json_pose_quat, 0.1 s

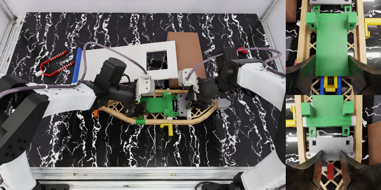R 302 -182 46, 1 70 -71, 100 -2 0, 31. L 299 -35 34, 1 -86 -50, -100 0 -1, 58. Camera -10 -11 724, 45 -1 -89, 0 -100 1
{"right": {"position": [0.302, -0.182, 0.046], "rotation": [0.265, -0.661, -0.648, -0.270], "gripper": 0.031}, "left": {"position": [0.299, -0.035, 0.034], "rotation": [0.350, 0.612, -0.614, 0.356], "gripper": 0.058}}

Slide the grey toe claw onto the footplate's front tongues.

{"right": {"position": [0.300, -0.178, 0.048], "rotation": [0.268, -0.657, -0.652, -0.267], "gripper": 0.017}, "left": {"rotation": [0.350, 0.612, -0.614, 0.355], "gripper": 0.044}}
